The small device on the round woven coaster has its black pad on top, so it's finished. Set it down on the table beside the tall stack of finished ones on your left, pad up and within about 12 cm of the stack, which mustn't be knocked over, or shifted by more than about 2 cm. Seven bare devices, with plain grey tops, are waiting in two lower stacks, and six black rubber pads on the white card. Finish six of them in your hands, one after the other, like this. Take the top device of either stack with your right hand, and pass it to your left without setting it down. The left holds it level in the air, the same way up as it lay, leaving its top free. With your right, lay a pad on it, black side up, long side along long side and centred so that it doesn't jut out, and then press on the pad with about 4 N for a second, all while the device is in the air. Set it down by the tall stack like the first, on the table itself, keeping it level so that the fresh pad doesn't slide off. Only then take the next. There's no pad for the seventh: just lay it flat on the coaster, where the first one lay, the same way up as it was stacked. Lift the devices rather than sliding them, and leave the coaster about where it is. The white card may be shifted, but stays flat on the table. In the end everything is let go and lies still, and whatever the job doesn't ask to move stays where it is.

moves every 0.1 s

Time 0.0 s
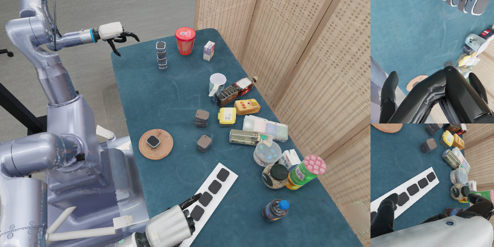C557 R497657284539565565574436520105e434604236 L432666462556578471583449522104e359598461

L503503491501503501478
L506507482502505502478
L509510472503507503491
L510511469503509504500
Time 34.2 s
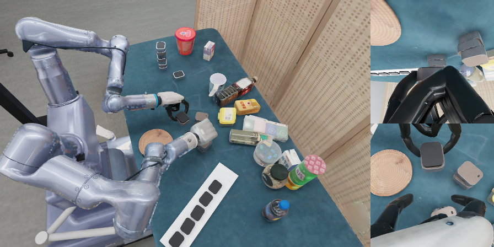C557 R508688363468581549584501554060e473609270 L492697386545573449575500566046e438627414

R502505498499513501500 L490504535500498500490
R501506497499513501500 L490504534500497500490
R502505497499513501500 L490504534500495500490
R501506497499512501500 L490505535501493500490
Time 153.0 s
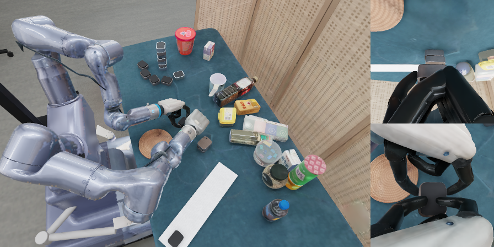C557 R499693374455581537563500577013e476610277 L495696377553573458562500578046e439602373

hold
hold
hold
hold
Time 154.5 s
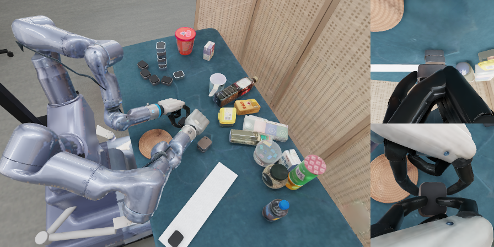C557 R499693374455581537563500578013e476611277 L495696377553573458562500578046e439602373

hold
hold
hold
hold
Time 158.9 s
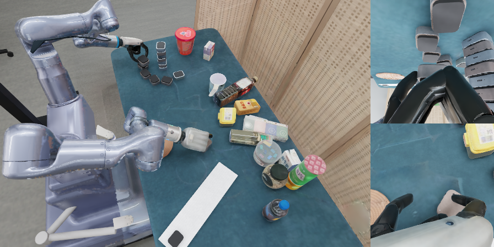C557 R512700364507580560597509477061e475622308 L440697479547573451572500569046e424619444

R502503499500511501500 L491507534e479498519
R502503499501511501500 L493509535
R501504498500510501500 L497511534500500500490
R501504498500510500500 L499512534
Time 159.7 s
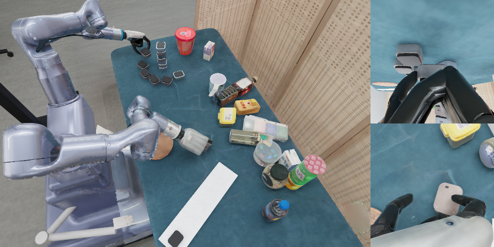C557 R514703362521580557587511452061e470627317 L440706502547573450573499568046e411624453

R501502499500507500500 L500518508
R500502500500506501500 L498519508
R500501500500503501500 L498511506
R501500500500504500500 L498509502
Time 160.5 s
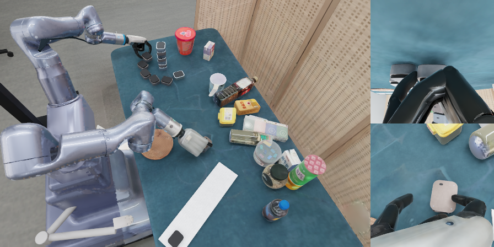C557 R515705361528580553580512441061e467628323 L440715504547573450573500568046e405631452

R500501500500504500500 L499507501
R500502500500506501500 L499508501
R500501500500506501500 L498507500
L498504501
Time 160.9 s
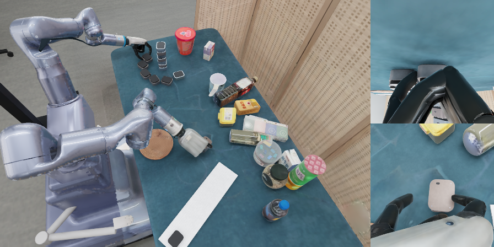C557 R515706360531580551575512435062e466628326 L440717504546573450573500568046e404632452

L499502501
hold
hold
hold
hold
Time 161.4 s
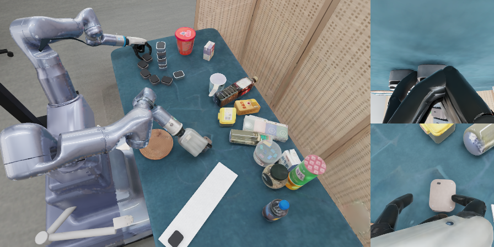C557 R515706360531580551575512435062e465628326 L440717504547573450573500568046e403633452

hold
hold
R503500497 L499501500500500501523
R507499493 L499501500500500501523
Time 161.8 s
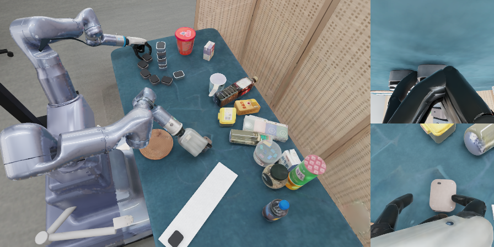C557 R515706361531580551575512435062e466628326 L440717505547573450573499568046e403633452

R509504492 L500491500500500501511
R508509494 L502479500
R503512497 L504471494
R500512498 L504470485
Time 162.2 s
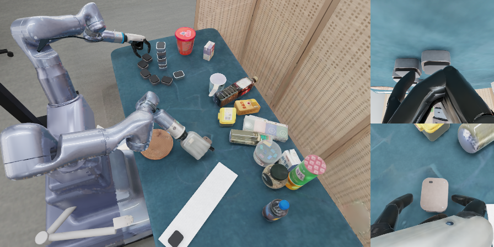C557 R518709358531580551575512435062e466629325 L439710503546574451572501569054e409627452

R500511499 L506476476
R501510499 L507481471
R501507499e499498504 L506487467499501500500
R500505499e500496504 L506488467498500501500e518483493
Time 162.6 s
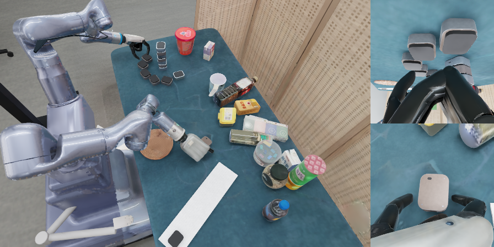C557 R517712358531580551575512435062e464631326 L440704491545574450573502569054e418621449

R501502500500499500460 L506490467498499501500e517482493
R502501500500500499460 L506491466497499501500
R502500500500500500483 L507492466497499501500
R501499500500500500486 L507492467498499501500
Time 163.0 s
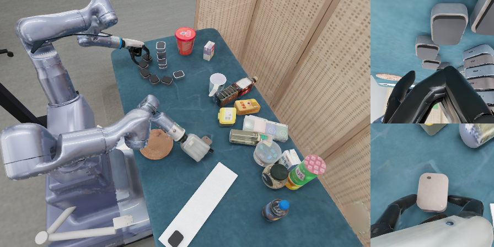C557 R518713358531580551575512436047e465630326 L441702477544573448571507570054e425615445

R500494500500500500486 L508492467498499501500
R500489499500500500486 L509493467498500501500
R502488499500494499490 L511494467498500501500
R503489500501488499490e517483483 L512495467
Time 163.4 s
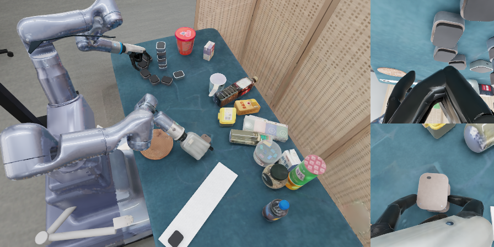C557 R517710359528580552578512439047e467628324 L443700465542573447570511570054e431612439

R503490499500485499490e518482480 L515495467499499500500e512487486
R503490500500485500490 L516496468498499501500e512485486
R502491502500484500490 L517496470
R503491503500484499490 L517497471499499500500
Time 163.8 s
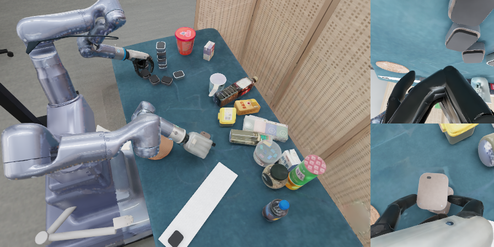C557 R517706360516580557590513458047e473621316 L449699452542573446569513571054e436607433

R502492505500484499490 L518497470499498500500
R501493506500484500490 L518497470
R501494506500484500490 L517498470
R501495506500484499490 L517498470500499500500
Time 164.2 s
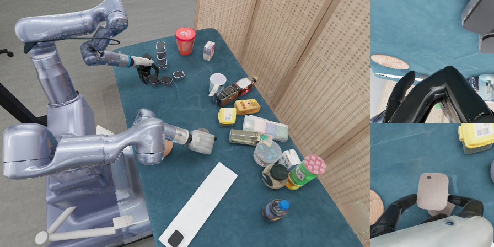C557 R516703362502580559597513480047e477615309 L456698440543572446568514572054e441604423

R500495506501484499490 L517498470500498500500e507490480
R499495507501484500490 L517498470e505491481
R499495506500484500490 L517497470501498499500
R498495507500483500490 L518497470
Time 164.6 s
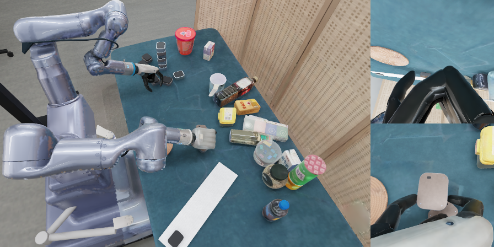C557 R515701366486580558599512506047e479610302 L463697426544573447567513573054e444600413

R497496505500483500490 L517498470501499498500
R497495504500484499490 L518498470
R495496504500484500490 L517498470502498498500e501498482
R494496504500484500490 L517497470502498498500e501499483
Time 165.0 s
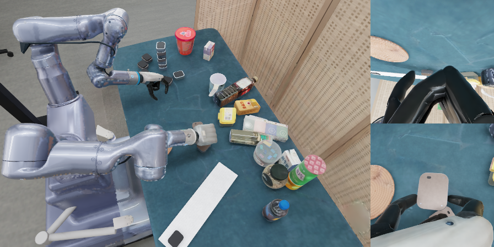C557 R513700369473580554595512529047e479606296 L470697414546573450566510575055e445599403

R495496502500484500490 L517497470501498498500
R495495501500484499490 L518497470502499497500
R494496500499483499490 L516498470502499497500
R493496500500483500490 L516498470502499498500
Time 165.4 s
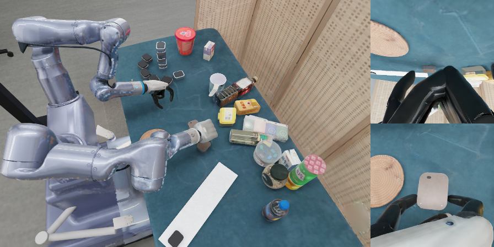C557 R510698370461580546585512551047e479604289 L477697401549573453565506576055e445600394

R494496499500484500490 L517497470503499498500
R494497498499484500490 L517497469502498497500
R493497499499484500490 L517498470502498497511e497509484
R493497499500484500490 L518498472502499498511e497509486
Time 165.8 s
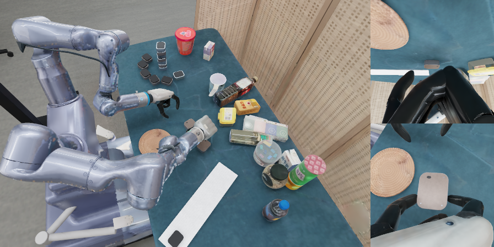C557 R507696370452580536571512569047e477607281 L484696389552574456564501577060e443602386

R495499499500491500490 L511498484501499498507
R495501499499492500490 L510498486
R495500501500490500490 L511499485
R496500500500490500490 L514498482
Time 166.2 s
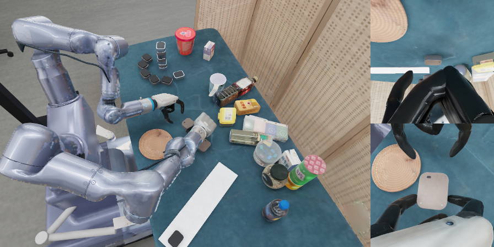C557 R506695371449581529562511578047e475613277 L489696384553573457563500578062e442604383

R493501500500494501490 L511500487
R493500502500497501490 L509500491
R495501502 L507500493
R495501502500498500490 L506500494
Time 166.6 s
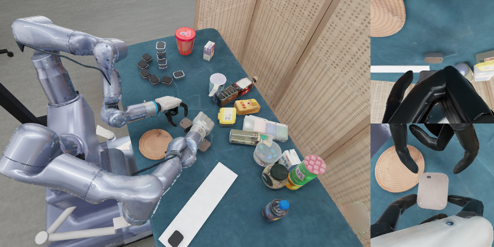C557 R503695371447581526557512582047e474616276 L493696380553573457563500578062e442605381

R496500502 L505499495
R497500502 L505499495
R496501502 L505500494
R496500503 L505500494
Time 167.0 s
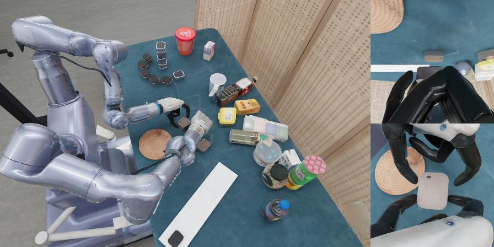C557 R501695373446580525556512582047e474616276 L495696378553573457563500578062e441605380

R498500502 L503500496
L502499498
hold
hold
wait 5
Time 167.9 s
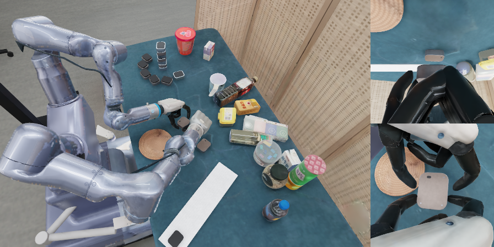C557 R501695373446580525556512582047e475615277 L495696377553573457563500578062e441606379

L500500500500500500460
L501500499500500500460
L500500500500500500483
L500500500500500500487
